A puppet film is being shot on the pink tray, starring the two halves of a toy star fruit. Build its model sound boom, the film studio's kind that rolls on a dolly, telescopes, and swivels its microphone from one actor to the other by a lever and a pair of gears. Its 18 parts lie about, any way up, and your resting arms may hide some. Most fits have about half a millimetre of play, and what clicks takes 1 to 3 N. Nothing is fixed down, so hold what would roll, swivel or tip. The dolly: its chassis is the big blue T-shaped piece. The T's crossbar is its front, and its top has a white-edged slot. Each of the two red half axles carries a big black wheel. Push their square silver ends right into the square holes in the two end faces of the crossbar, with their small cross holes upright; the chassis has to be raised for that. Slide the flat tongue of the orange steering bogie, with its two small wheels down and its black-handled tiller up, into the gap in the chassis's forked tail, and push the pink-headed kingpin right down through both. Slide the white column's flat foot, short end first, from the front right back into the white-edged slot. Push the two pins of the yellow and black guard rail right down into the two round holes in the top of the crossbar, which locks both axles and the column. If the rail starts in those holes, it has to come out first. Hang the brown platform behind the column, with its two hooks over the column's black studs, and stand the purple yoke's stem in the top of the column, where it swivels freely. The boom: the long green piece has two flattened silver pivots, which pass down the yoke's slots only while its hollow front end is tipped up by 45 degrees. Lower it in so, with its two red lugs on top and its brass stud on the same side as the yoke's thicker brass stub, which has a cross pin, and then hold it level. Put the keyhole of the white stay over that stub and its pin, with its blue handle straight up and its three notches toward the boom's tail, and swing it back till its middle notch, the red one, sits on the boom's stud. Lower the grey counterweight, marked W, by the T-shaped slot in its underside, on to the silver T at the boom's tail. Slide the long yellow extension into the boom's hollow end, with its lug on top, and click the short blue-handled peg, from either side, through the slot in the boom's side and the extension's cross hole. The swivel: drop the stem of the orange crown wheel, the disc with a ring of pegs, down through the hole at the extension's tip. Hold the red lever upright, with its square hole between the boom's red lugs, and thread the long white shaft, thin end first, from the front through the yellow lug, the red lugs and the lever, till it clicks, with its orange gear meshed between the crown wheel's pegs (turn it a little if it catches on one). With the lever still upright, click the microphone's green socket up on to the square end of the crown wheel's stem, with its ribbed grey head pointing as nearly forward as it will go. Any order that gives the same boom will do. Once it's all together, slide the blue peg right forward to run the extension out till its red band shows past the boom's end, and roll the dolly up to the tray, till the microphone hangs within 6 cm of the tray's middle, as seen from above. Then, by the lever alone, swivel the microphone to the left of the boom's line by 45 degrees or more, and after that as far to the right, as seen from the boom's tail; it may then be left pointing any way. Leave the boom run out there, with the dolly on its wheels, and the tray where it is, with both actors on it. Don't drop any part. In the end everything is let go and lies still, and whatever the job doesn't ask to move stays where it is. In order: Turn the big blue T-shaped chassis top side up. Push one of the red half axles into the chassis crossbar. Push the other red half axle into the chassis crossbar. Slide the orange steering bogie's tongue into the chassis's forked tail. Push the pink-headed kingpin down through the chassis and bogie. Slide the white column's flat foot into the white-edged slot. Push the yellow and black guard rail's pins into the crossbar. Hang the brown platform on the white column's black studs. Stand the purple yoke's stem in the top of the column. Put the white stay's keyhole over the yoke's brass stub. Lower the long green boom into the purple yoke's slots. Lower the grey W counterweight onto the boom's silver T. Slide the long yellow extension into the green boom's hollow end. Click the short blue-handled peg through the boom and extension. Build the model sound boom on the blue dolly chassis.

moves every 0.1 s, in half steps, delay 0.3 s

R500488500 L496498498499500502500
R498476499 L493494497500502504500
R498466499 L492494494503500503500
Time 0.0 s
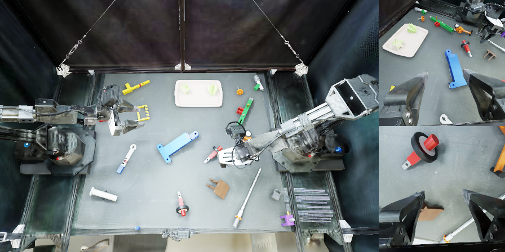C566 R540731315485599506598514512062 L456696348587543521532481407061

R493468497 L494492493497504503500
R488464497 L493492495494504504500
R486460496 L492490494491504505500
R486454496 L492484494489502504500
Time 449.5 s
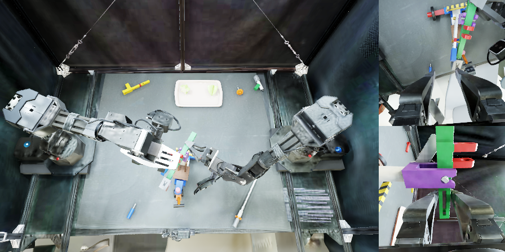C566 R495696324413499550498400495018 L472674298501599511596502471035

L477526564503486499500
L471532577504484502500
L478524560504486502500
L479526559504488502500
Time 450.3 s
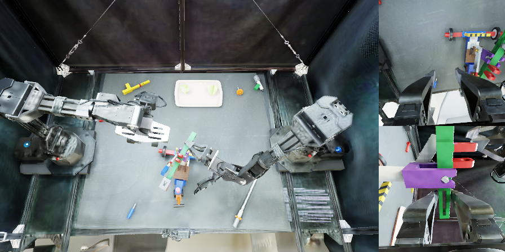C566 R495696324413499550498400495018 L463684320498599514599503488035

L475530563504488502500
L472534575504486502500
L479528559504488502500
L479528559504488502500
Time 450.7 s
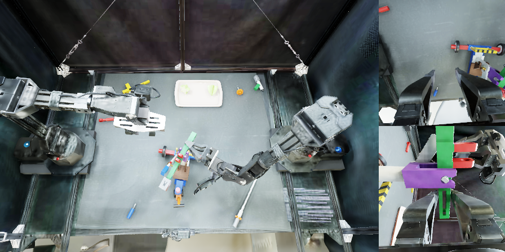C566 R495696324413499550498400495018 L459689330497599515600503496035

L477532564504488502500
L472536575504484502500
L476528560504488502500
L477528558504488502500
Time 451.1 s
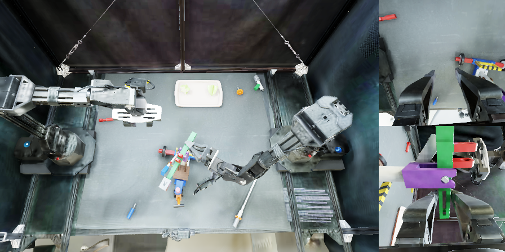C566 R495696324413499550498400495018 L455694340496599516600504504035

L475532563504488502500
L471536572503486503500
L476528560503488503500
L477528558504488502500
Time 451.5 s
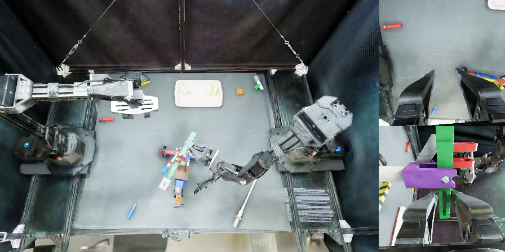C566 R495696324413499550498400495018 L452698349494598517599504511035

L475536563503488503500
L470540574503486503500
L475534557502490505500
L475536557502490505500
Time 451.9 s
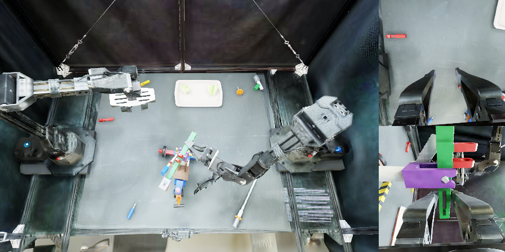C566 R495696324413499550498400495018 L448703360493598519598503520035

L472540560502488505500
L468544573502484505500
L475536557502488505500
L474536556502490505500
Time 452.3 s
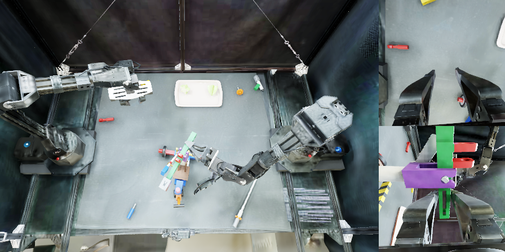C566 R495696324413499550498400495018 L444708370492598520596503528035

L474540561502488505500
L468544573503486503500
L472536555500488504500
L472536555500490504500
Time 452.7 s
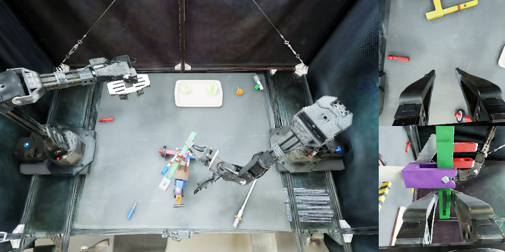C566 R495696324413499550498400495018 L440713380489597521593503535035

L472538560500488504500
L470542574503486503500
L476532560503488503500
L483526556502490501500
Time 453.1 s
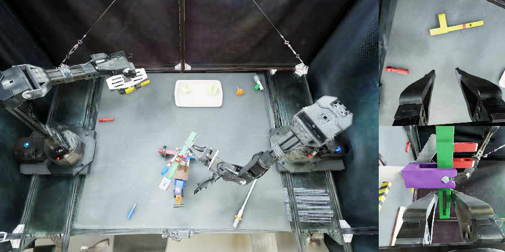C566 R495696324413499550498400495018 L435719390487597521590503543035

L485526550501492503500
L482526551502492501500
L482524547501492503500
L487518540502494501500
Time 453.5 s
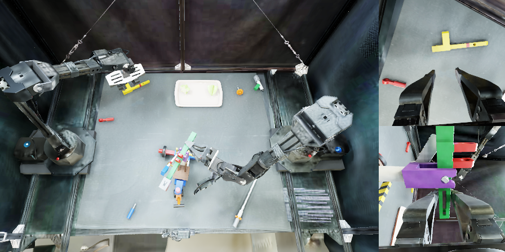C566 R495696324413499550498400495018 L431724399484597520587504549035

L492512529
L494512524
L495512522
L493514521
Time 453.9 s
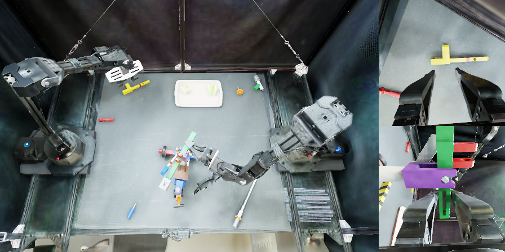C566 R495696324413499550498400495018 L428727406483596520584503554035

L493514521
L494514519
L494514519
L495510515
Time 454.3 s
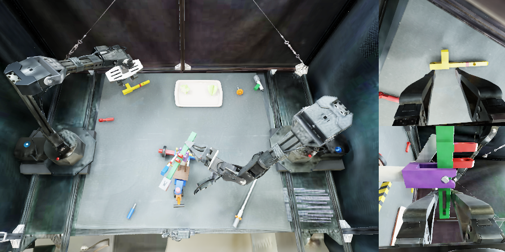C566 R495696324413499550498400495018 L428729408483596520584503554035

L495506511
L499502508
L501502509
L499502506
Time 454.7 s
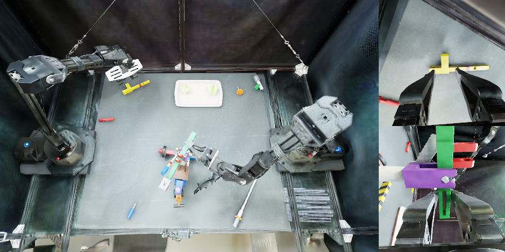C566 R495696324413499550498400495018 L427731409483596520584503554035

hold
hold
hold
hold
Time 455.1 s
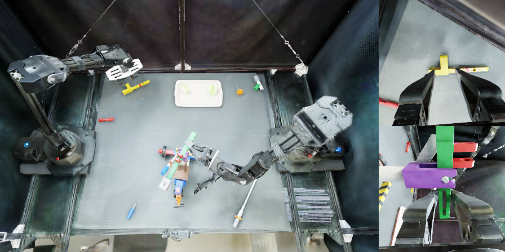C566 R495696324413499550498400495018 L427731410483596521584503554035

hold
L497520503
L494534508
L495532507
L491532501
L490532498
L490532498
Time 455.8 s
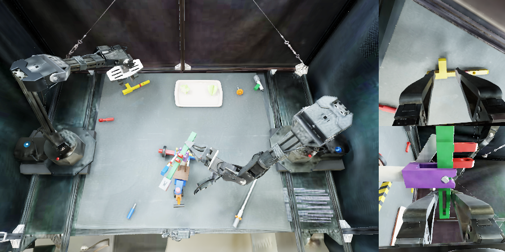C566 R495696324413499550498400495018 L427734412484596521585503553035

L489524495
L492522494
L492522494
L491522496
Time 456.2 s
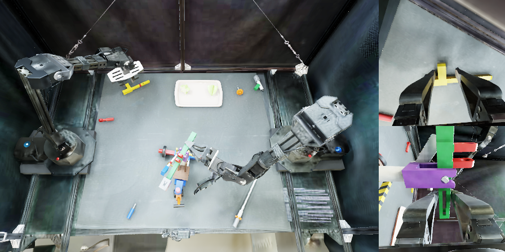C566 R495696324413499550498400495018 L426738413484596522585503553035

L490522493
L490522493
L492516494
L492510492
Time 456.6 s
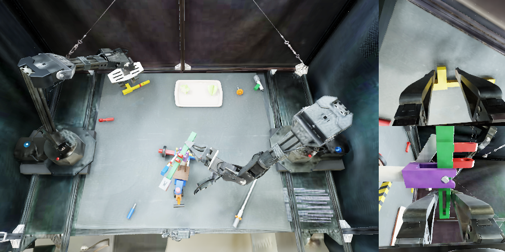C566 R495696324413499550498400495018 L426741414484596522585502553035

L491508490
L491508490
L493506491
L493506491
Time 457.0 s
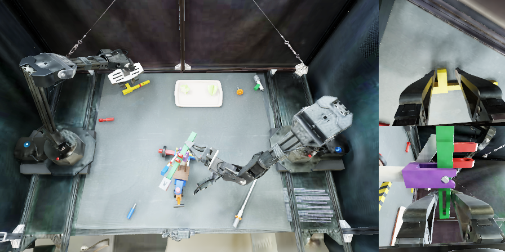C566 R495696324413499550498400495018 L426742414484596522585503553035

L496504494
L497502497
hold
hold
hold
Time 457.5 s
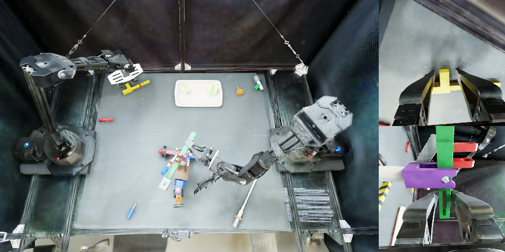C566 R495696324413499550498400495018 L425743413483596521585503553035

hold
L500500500502500501466
L502498501502500501466
L502498501502500501480
L503500499500500500486
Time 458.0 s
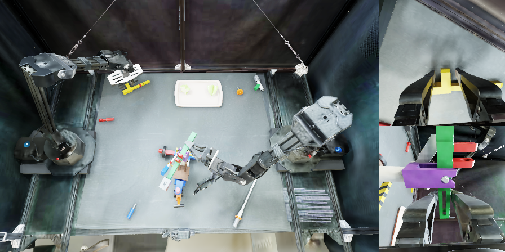C566 R495696324413499550498400495018 L425743413483596521585504553035

L504498500500500500486
L504498500500500500486
L503488499
L502476501
L504464502
L507454505
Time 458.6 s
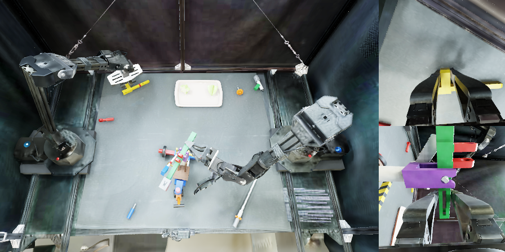C566 R495696324413499550498400495018 L424743413482596521584504554016

L510462507
L510474507
L508484508
L509486508
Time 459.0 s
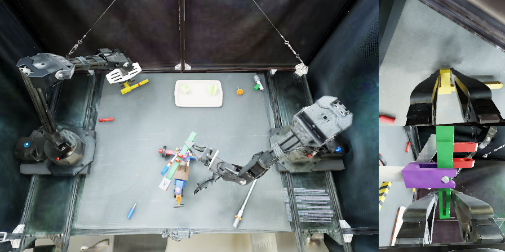C566 R495696324413499550498400495018 L423740412481596519584506555016

L510486507
L508488506
L504494502
L502496501
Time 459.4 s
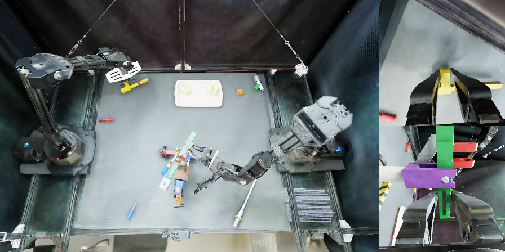C566 R495696324413499550498400495018 L424739413481596520584505555016

hold
hold
hold
L505486498
